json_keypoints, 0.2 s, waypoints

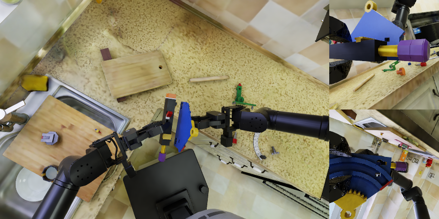R 367 -104 167, 19 97 11, -41 -2 91, 38. L 396 -37 170, 7 -100 -6, 32 8 -94, 32. Camera 363 79 799, 13 -20 -97, -36 -92 14
{"right": {"points": [344.2, -221.2, 153.6, 379.1, -103.5, 140.5, 355.7, -104.9, 193.2]}, "left": {"points": [387.9, 82.7, 177.0, 404.7, -34.7, 145.5, 388.0, -38.8, 194.5]}}

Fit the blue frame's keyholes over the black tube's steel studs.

{"right": {"points": [346.7, -216.8, 156.4, 373.8, -99.6, 161.3, 365.6, -100.1, 179.5]}, "left": {"points": [387.9, 82.4, 176.9, 399.6, -36.3, 160.5, 393.1, -37.9, 179.4]}}
